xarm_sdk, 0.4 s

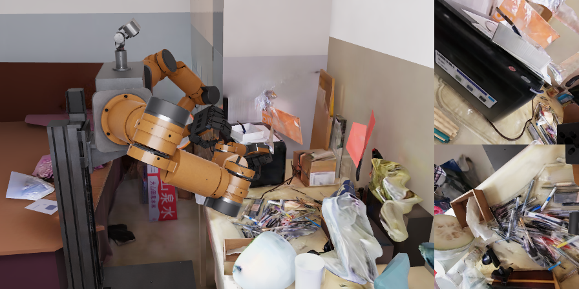R 420 10 181, -3 -28 -96, -95 -30 12, 7, tips -97 -83 139, -83 -95 140, -51 -99 132, -37 -90 42, -19 -109 34. L 364 275 285, 78 -5 -63, 62 -11 78, 31, tips -96 79 144, -91 110 149, -66 124 146, -37 90 41, -18 109 35. Camera 32 -1706 984, 13 93 -34, 99 -14 0
right.set_servo_cartesian([420.1, 10.4, 180.5, 172.8, -14.9, -70.4])
right.set_gripper_position(40)
right.move_thumb(-97.4, -83.0, 139.2)
right.move_index(-82.5, -95.2, 140.3)
right.move_middle(-51.0, -98.7, 131.6)
right.move_ring(-37.2, -90.1, 42.4)
right.move_little(-19.2, -108.9, 33.5)
left.set_servo_cartesian([363.9, 275.3, 285.1, 128.9, -2.9, 83.7])
left.set_gripper_position(175)
left.move_thumb(-96.0, 78.8, 144.2)
left.move_index(-91.4, 109.9, 149.3)
left.move_middle(-65.9, 124.2, 145.6)
left.move_ring(-37.2, 90.5, 41.5)
left.move_little(-18.3, 109.0, 34.9)

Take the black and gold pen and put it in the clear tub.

right.set_servo_cartesian([403.3, 39.2, 180.4, 179.7, -25.5, -59.7])
right.set_gripper_position(34)
right.move_thumb(-97.4, -82.4, 139.9)
right.move_index(-82.2, -94.9, 140.4)
right.move_middle(-50.6, -98.1, 131.2)
right.move_ring(-37.3, -90.1, 42.1)
right.move_little(-19.2, -109.2, 33.8)
left.set_servo_cartesian([363.5, 275.2, 285.2, 128.9, -2.8, 83.7])
left.set_gripper_position(171)
left.move_thumb(-96.4, 78.6, 144.5)
left.move_index(-91.6, 110.1, 149.4)
left.move_middle(-66.0, 124.4, 145.7)
left.move_ring(-37.2, 90.7, 42.3)
left.move_little(-18.2, 109.2, 35.6)
